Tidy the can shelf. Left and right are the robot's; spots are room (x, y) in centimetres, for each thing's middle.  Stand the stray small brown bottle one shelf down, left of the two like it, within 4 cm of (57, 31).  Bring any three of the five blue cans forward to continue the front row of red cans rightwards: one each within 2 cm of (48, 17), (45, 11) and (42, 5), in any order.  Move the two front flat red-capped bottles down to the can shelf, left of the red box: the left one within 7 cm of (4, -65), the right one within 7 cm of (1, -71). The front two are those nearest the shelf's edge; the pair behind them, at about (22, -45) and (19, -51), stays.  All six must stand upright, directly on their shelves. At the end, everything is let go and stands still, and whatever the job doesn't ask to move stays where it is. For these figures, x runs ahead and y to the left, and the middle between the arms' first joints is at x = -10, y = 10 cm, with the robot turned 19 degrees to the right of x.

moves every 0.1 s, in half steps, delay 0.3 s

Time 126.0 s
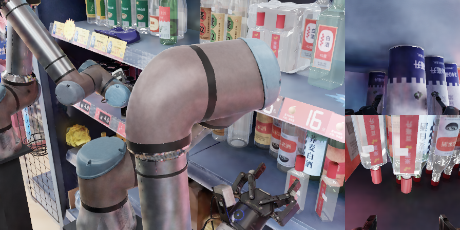C523 R562613434564446555435500576087 L464630605511531595401499512073

L498496462
L494470432498500499515
L490446403498500499515
L492446413498500499515
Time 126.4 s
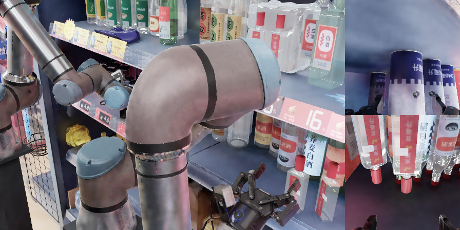C523 R562613434564446555435500576087 L464630600511531595401499512073

L492456434500500500515
L496470461500500500508
L498484480
L501490490
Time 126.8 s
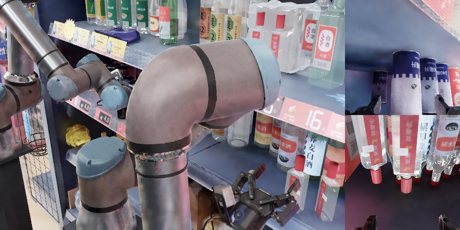C523 R562613434564446555435500576087 L463626591511531594401500512083

L501494496
L501496498
hold
hold
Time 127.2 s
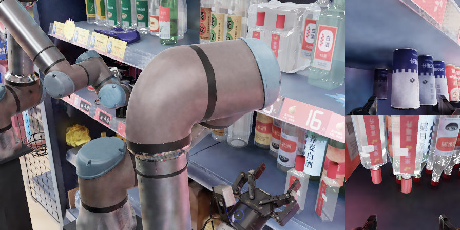C523 R562613434564446555435500576087 L462624587511531594401499512087

hold
hold
hold
hold
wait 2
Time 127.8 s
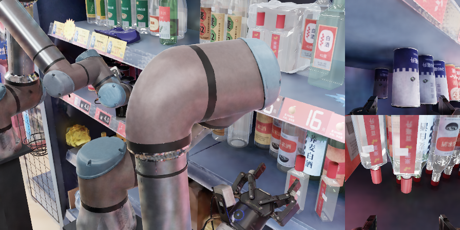C523 R562613434564446555435500576087 L463623587511531594401500512087

hold
hold
hold
hold
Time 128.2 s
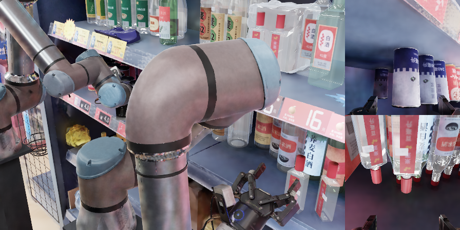C523 R562613434564446555435500576087 L463623587511531594401500512087

hold
hold
hold
hold
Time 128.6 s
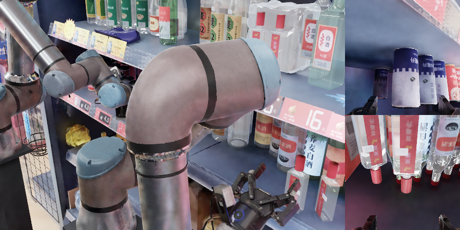C523 R562613434564446555435500576087 L463623587511531594401500512087

done
